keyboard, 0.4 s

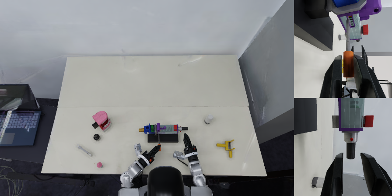R 187 1030 300, -23 3 97, -9 -100 1, 23. L 47 1043 247, 70 13 70, 18 -98 1, 13. Camera 1138, -1 89 45, 100 1 0

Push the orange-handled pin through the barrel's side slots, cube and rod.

R> x1 L> w1 x13
